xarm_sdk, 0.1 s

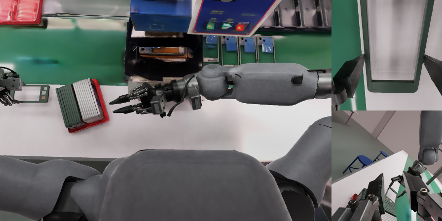R 224 175 277, -27 96 -4, 69 22 69, 28. L 318 618 40, 0 -3 -100, -100 -1 1, 76. Camera 110 24 880, 18 0 -98, 2 -100 0
right.set_servo_cartesian([224.4, 175.5, 277.0, 93.4, -46.0, -167.0])
right.set_gripper_position(271)
left.set_servo_cartesian([318.0, 617.6, 40.2, 179.7, -1.7, -89.2])
left.set_gripper_position(732)

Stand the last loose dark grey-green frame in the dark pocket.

right.set_servo_cartesian([221.0, 170.7, 271.6, 93.6, -40.3, -165.6])
right.set_gripper_position(268)
left.set_servo_cartesian([317.7, 593.3, 76.4, 178.1, -6.6, -85.6])
left.set_gripper_position(626)
